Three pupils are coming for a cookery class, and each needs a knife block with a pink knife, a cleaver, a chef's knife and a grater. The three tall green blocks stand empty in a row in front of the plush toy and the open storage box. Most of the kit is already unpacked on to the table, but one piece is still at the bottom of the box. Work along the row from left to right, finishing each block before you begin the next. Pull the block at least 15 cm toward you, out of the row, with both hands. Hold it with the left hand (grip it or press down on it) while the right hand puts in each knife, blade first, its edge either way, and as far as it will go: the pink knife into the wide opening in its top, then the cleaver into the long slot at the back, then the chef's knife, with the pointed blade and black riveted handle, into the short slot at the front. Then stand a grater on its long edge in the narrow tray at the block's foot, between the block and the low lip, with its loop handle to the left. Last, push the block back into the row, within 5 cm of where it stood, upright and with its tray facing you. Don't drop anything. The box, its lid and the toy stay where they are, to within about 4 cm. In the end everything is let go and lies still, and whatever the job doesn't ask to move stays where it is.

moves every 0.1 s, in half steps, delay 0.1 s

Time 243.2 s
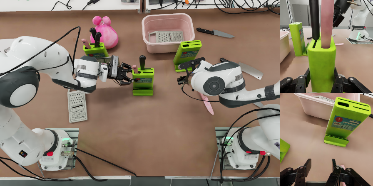C571 R566716346498588547595487529050e664595290 L495725349594535499499500400048e403601295

R572534493480482499500
R555524489484484500500
R557524489484484500500
R559524489484482500500
R569528489482482498500e589546489
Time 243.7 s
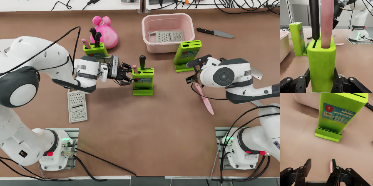C571 R580723349501592538592485535050e673598290 L495725349594535499499500400048e403601295

R553520487484484502500e581542490
R555518485484484502500
R561518484484484502500
R573522487482484500500
R557516485486486502500
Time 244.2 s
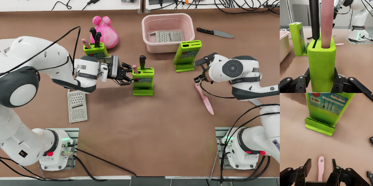C571 R592728350502595530590485541050e681602288 L495725349594535499499500400048e403601295

R558514481486486502500
R560514478484484500500
R572516479482484498500
R554510479486486502500
R555510475484488502500e567544455
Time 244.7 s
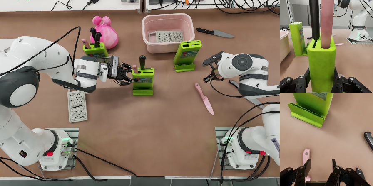C571 R608733352505597522587485547050e689606283 L495725349594535499499500400048e403601295

R559510471482486502500
R569512471480484500500
R547506472482488504500
R549504472483488506500
R553504471482486504500
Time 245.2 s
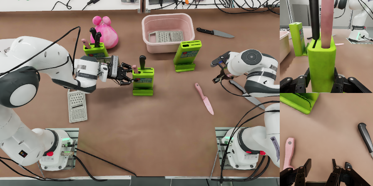C571 R621736351508599515584486552050e695609277 L495725349594535499499500400048e403601295

R565506472482486502500
R547502476484488504500
R550500478485488506500
R554498479484486504500
R566500480482486504500
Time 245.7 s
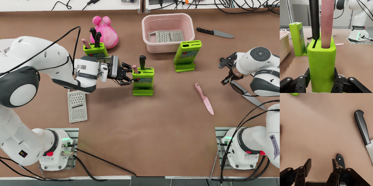C571 R635739348511599506581488557050e698611271 L495725349594535499499500400048e403601295

R548496482485488506500
R550496480485488506500
R552496479482486504500
R562496478478484503500
R542494483483486506500
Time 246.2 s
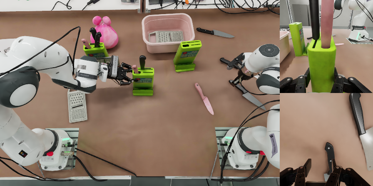C571 R652741346515599495577491563050e700613266 L495725349594535499499500400048e403601295

R536500483485486506500
R528506482485486506500
R526510481485488506500
R518508486487490508500
R507512489489490507500
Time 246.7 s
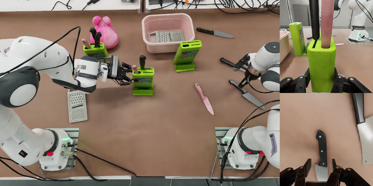C571 R662744344517598488574495567050e701614265 L495725349594535499499500400048e403601295

R495512493493490507500
R489514493493490507500
R486512498495490505500
R488512499497490504500
R488512501499490504500
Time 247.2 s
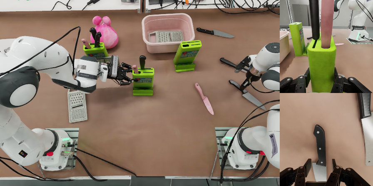C571 R663747343516598485574499568050e702615266 L495725349594535499499500400048e403601295

R488512503499492504500
R486510504500492504500
R483506506501492506500
R481500506503492506500
R479496507503492506500
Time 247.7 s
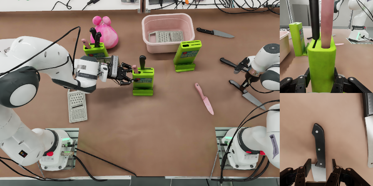C571 R664750342516597483573499568050e702616269 L495725349594535499499500400048e403601295

R479496507503492506500
R478496505503492506500
R478496505503492506500
R480496504503494506500
R482496502503496506500
R488496501
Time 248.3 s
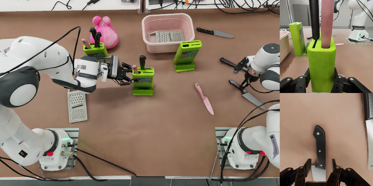C571 R662750343515598485571500570050e703616269 L495725349594535499499500400048e403601295

R492496499
R498496496
R501498494
R503498494
R505498493
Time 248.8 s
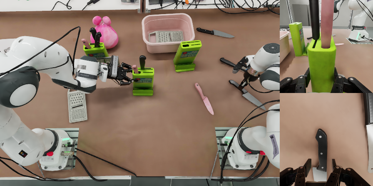C571 R661750343514598485571500570050e703617268 L495725349594535499499500400048e403601295

R503500496
hold
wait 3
R504504503
R507510505500502498500
R507510505
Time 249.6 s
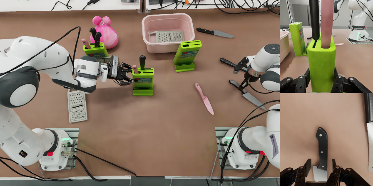C571 R662750343514598486571500570050e704617267 L495725349594535499499500400048e403601295

R504516503
R502522504
R500524504
R499526506
R497526508
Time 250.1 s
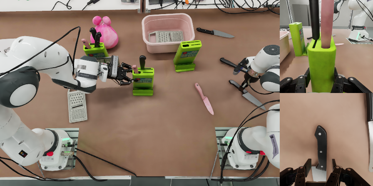C571 R663752342515598485570500571050e704618268 L495725349594535499499500400048e403601295

R497524508
R497526510500506500500
R498526512500506500500
R498526512500506500500
R496520515502508500500
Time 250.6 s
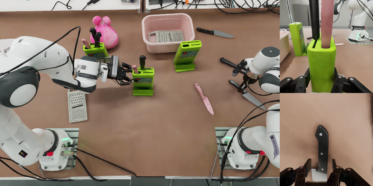C571 R663755341515598485570500572050e704618270 L495725349594535499499500400048e403601295

R496516515502508502500
R498512514502508502500
R499510512500506500500
R499510512500506500500
R499510512500506500500
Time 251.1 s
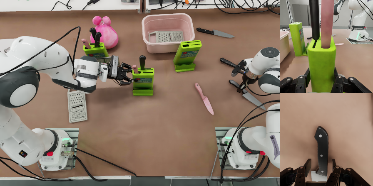C571 R663756342515598485571500571050e705619271 L495725349594535499499500400048e403601295

R497508510
R497506508
R499502504
hold
hold
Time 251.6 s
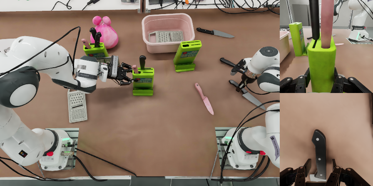C571 R662757343514598485572500569050e705620273 L495725349594535499499500400048e403601295

hold
hold
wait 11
R498500498500498500460
R498500498500498500460
R500498498500498500460
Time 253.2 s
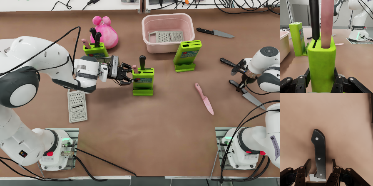C571 R662756343514598485572500569030e705620273 L495725349594535499499500400048e403601295

R500496498500500500467
R504496498500500500474
R502496500500500500474
R502496500500500500474
hold
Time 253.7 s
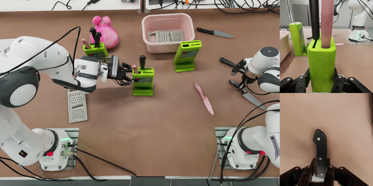C571 R662756343514598485572500569026e705620272 L495725349594535499499500400048e403601295

R500496500
hold
hold
R500490500
R500484500
R496466500502500500490
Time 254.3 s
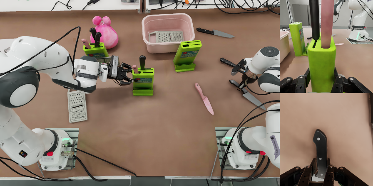C571 R662755344514598486572500569026e705619270 L495725349594535499499500400048e403601295

R490450499502502500490
R466438500508506499490
R446430503514508498490
R428440503518512498490
R416452502520514498490
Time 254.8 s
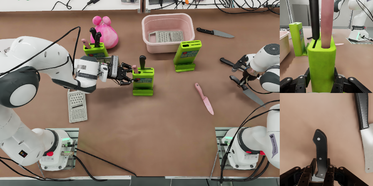C571 R654743347514599496574492567026e703616265 L495725349594535499499500400048e403601295

R410464505520514500490
R436478506514512500490
R439480512514510500490
R436480518516512500490
R422474522520512500490
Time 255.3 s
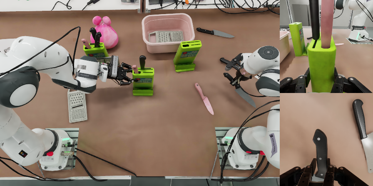C571 R640738347511599506578488561026e701614265 L495725349594535499499500400048e403601295

R436480520516508498490
R432478519516508498490
R428478521518508498490
R418472524520510500490
R436480522516508498490
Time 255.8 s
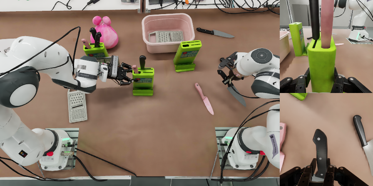C571 R626733349510598515581483557026e699612269 L495725349594535499499500400048e403601295

R434478520518508498490
R430474523520510498490
R418468522522510499490
R434476520516508500490
R430474519518508500490
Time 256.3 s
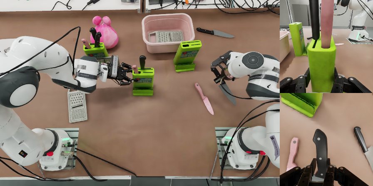C571 R614728350510597524583479552026e696610274 L495725349594535499499500400048e403601295

R426472519518508502490
R414464523522510501490
R432470521518508502490
R428468523520508501490e449470541
R425462526520508501490
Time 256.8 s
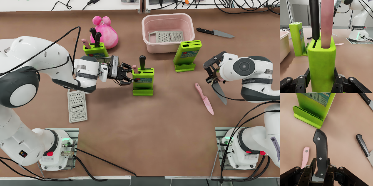C571 R601722349508594533585476546026e690606280 L495725349594535499499500400048e403601295

R413454527523510503490
R429460527518508502490
R414448525525510503490
R398436523529512504490
R377418519535514506490
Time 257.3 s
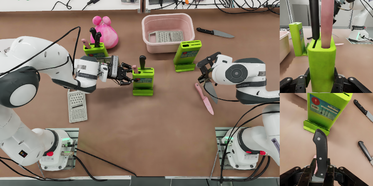C571 R588716349505590542588476541026e684603284 L495725349594535499499500400048e403601295

R365408515537514507490
R360402509539516509490e387448528
R360400505539516509490e382450521
R363396501538516511490
R363392499538516513490
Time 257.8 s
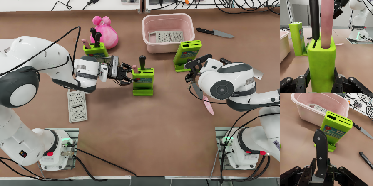C571 R564698347502577563592474529026e670596286 L495725349594535499499500400048e403601295

R366388494538516515490
R368386490538518515490
R369386484538518515490
R369384480536518518490
R368382478539518519490
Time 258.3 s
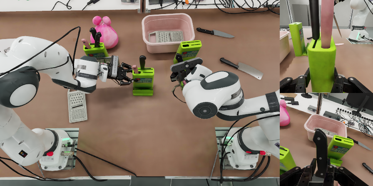C571 R543679343499560580596478518026e653590283 L495725349594535499499500400048e403601295

R370380476539518521490
R374378473541518523490e372480445
R376378473543518523490
R382380474545516525490
R386382478550516526490
